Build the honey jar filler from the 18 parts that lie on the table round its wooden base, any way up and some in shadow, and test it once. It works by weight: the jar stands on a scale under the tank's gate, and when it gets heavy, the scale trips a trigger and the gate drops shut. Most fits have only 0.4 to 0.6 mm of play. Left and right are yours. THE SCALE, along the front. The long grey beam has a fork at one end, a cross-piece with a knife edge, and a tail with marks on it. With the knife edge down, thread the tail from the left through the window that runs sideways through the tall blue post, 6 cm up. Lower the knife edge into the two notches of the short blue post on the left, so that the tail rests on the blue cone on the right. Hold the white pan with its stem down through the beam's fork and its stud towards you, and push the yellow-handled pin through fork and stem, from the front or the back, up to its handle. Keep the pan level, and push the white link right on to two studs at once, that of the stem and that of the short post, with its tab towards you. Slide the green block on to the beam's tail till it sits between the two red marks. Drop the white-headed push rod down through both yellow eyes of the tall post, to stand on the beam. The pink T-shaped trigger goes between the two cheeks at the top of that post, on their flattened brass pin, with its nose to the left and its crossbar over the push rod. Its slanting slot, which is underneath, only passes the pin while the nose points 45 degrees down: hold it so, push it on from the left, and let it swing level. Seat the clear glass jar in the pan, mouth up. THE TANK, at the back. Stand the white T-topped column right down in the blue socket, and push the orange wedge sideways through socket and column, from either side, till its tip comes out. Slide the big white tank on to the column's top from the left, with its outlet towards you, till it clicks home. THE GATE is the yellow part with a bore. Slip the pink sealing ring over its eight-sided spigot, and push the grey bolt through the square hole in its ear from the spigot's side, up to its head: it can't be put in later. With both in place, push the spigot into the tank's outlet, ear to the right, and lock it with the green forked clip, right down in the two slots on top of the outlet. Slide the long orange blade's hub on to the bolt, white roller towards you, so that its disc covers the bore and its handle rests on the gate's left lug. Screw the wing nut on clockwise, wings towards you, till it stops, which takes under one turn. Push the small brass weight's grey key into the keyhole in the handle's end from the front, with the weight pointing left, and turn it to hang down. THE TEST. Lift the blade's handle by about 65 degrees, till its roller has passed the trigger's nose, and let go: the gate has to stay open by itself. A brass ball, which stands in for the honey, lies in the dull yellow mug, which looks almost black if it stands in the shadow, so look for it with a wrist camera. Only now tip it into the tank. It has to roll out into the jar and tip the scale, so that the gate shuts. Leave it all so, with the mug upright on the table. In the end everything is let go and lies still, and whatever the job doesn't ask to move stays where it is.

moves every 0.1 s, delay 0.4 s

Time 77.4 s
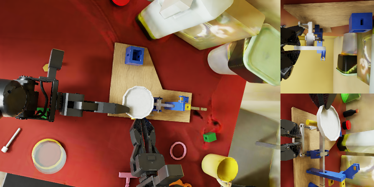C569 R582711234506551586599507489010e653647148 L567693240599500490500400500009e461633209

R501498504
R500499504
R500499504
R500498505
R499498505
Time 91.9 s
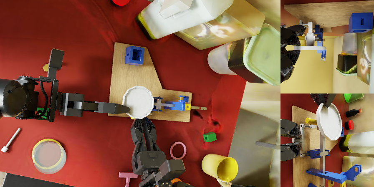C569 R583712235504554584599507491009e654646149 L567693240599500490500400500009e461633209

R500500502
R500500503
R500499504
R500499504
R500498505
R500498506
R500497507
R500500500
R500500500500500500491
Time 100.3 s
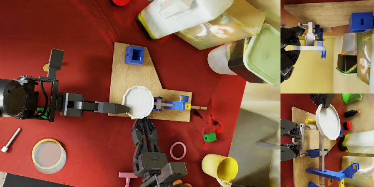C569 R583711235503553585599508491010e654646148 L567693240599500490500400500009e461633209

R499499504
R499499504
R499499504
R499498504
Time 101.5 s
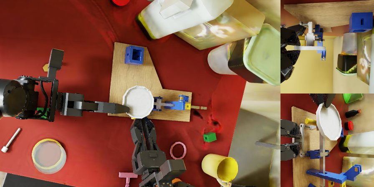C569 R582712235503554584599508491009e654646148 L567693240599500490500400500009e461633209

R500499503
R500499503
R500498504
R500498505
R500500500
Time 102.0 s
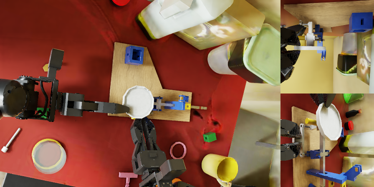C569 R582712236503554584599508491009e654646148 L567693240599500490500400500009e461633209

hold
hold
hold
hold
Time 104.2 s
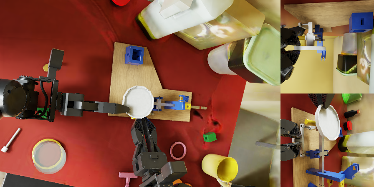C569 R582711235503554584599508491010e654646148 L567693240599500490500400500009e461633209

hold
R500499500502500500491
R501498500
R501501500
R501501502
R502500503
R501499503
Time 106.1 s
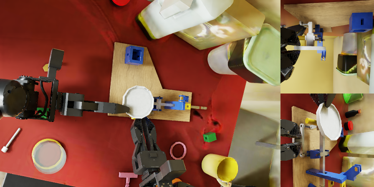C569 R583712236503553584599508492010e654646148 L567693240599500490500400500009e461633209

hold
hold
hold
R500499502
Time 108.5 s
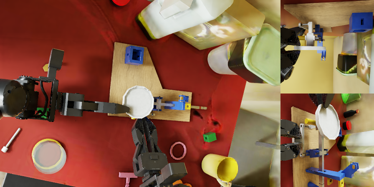C569 R583711234504552585599508491010e654646147 L567693240599500490500400500009e461633209

R499502499
R499503500
R499503500
R498501501
R497500502
R498500502
R498500503
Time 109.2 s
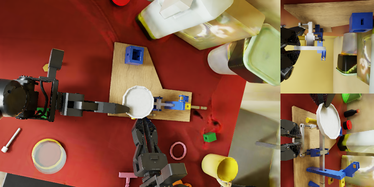C569 R583711234504552585599508491010e654646147 L567693240599500490500400500009e461633209

R499500504
R499499505
R499498505
R499498505
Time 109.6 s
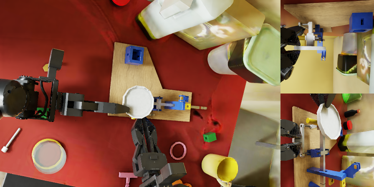C569 R583712235504552585599508491010e654646148 L567693240599500490500400500009e461633209

R499498506
R499497506
R499497506
R500497507
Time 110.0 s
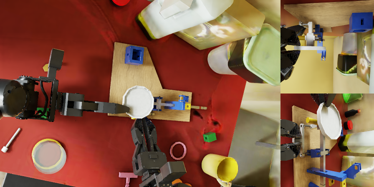C569 R583712235504553585599507491010e654646148 L567693240599500490500400500009e461633209

R500496507
R500496508
R500495509
R500500500500500500491
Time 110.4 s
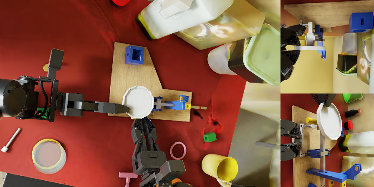C569 R583713236504553585599507491010e654646148 L567693240599500490500400500009e461633209

hold
hold
hold
hold
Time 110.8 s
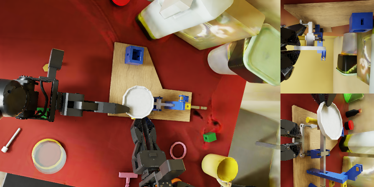C569 R583713236503553584599507491009e654646148 L567693240599500490500400500009e461633209

R500499502
R500499503
R500499504
R500498504
R500500500
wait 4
R500500500
R500500499
R500500498
R500500497
R500497497
R499495497
R499496498
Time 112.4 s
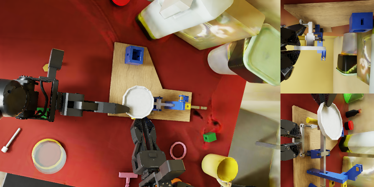C569 R583713235504553585599507491009e654646148 L567693240599500490500400500009e461633209

R500498499
hold
hold
hold
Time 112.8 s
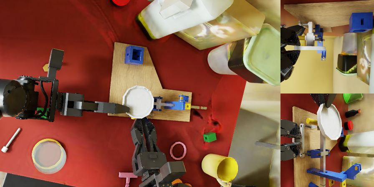C569 R582711235503553585599508491009e654646148 L567693240599500490500400500009e461633209

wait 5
R499501500
hold
R499500502
R499500503
R499500504
R499499504
R499499504
R499498505
R499498505
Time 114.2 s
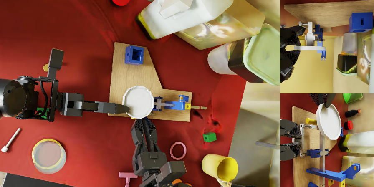C569 R583712235504553584599507491010e654646148 L567693240599500490500400500009e461633209

R499498505
R499498505
R499497506
R499497507
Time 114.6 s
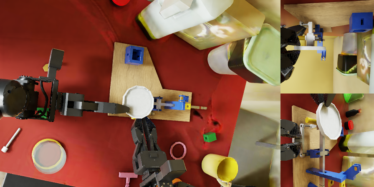C569 R583712236504554584599507491010e654646149 L567693240599500490500400500009e461633209

R499496508
R500500500500500500491
hold
hold
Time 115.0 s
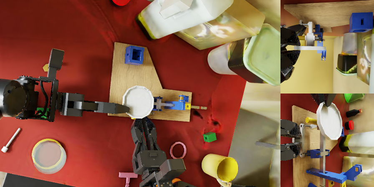C569 R583713236504554584599507491009e654646149 L567693240599500490500400500009e461633209

hold
R500499502
R500499503
R500499504
R500498504
R500500500
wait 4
R500500500
R500500499
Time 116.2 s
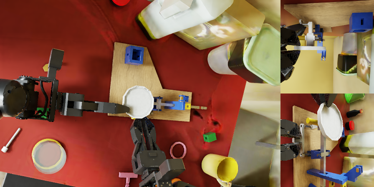C569 R583713235503554584599507492009e654646148 L567693240599500490500400500009e461633209

hold
R500496499
R501492500502500501491
R501493501
R500497501
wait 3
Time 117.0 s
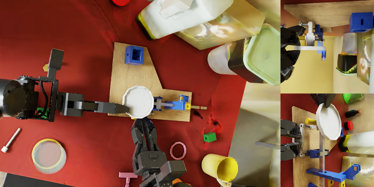C569 R583711235504553585599507491009e654646148 L567693240599500490500400500009e461633209

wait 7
R499500501
R500500502
hold
R502500502
R502500502
R502500503
R501500503
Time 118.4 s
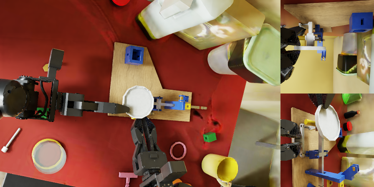C569 R582711235503553585599508492010e654646148 L567693240599500490500400500009e461633209

R500500503
hold
R501500502
hold
R501500502
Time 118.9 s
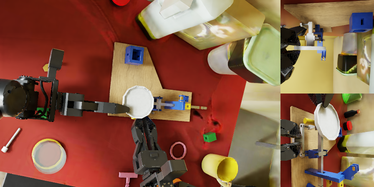C569 R583711236503553585599508492010e654646148 L567693240599500490500400500009e461633209

R501500503
R501500503
R501500503
R500500503
R501500503
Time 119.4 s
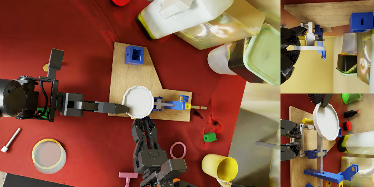C569 R583711237503553585599508492009e654646149 L567693240599500490500400500009e461633209

R501500503
R501500503
R500500503
R500500503
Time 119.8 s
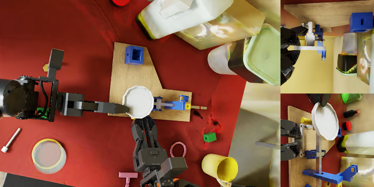C569 R583711238503553585599508492010e654645149 L567693240599500490500400500009e461633209

R501500503
R501500503
R501500503
R500500503
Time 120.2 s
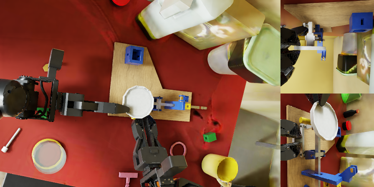C569 R583711239503553585599508492010e654645150 L567693240599500490500400500009e461633209

R500500503
R500500502
R500500502
R500500501
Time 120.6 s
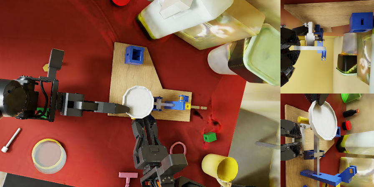C569 R583711240503553585599508492010e654645150 L567693240599500490500400500009e461633209

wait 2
L500500500499500500516
L500500500499500500516
L500500501500500500514
L500500503500500500506
L500500502
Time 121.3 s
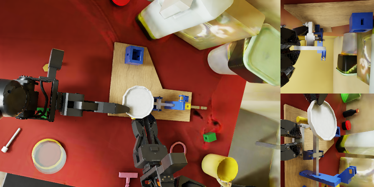C569 R583711240503553585599508492009e653645150 L567693239599500489500400501014e462633209

hold
hold
hold
L495500501
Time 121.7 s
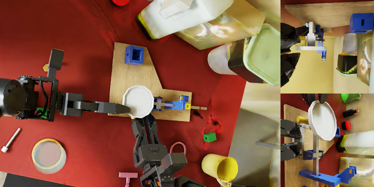C569 R583711240503553585599508492009e653645150 L567693240599500489500400501023e462633209

L491500501
L490500502
L480489503
L470478504
L478483505
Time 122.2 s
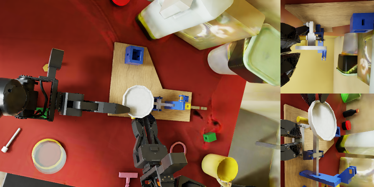C569 R583711240503553585599508492009e653645150 L565693240599499489499400501023e461632209

L493493502
L501499498
L500500500
hold
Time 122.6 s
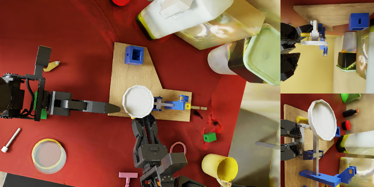C569 R583711240503553585599508492009e653645150 L557688241599500490500400501023e456629208

hold
hold
hold
R501500501500501500514
R501500501500501500506
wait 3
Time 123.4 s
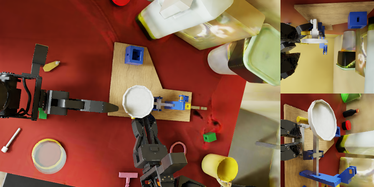C569 R583711240503553585599508491013e653645150 L557688241599500489500400501023e455628207

hold
R500499494
R500499489
R501493481
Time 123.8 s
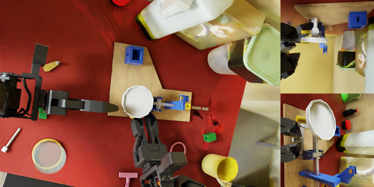C569 R583711240504553585599508491015e653645150 L557688241599500489500400501023e455628207

R502488474
R505478473499499500524
R507469477499499500524
R516463487499499499519
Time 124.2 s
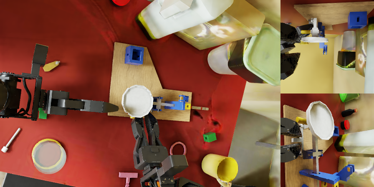C569 R583708238504552585599508490015e655645149 L557688241599500489500400501023e455628207

R521464493499499499507
R517478498
R506491500
hold
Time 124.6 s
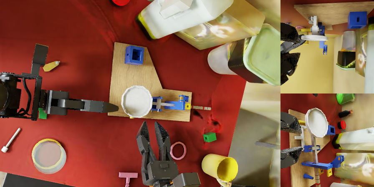C569 R586697230503553585599508491036e661640145 L557688241599500489500400501023e455628207

hold
hold
hold
hold
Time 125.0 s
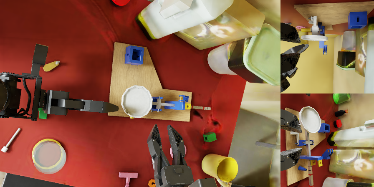C569 R591691229504553585599507491038e666635143 L557688241599500489500400501023e455628207

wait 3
R502501500e501500498
R506501502501500501500e503500494
R512500505e505500488
R520501508502502501500e506501482
R529501509503503500500e507501477
R537503508503503499500e509498471
R546503507503503498500e511495467
R553503505503502496500e511491463
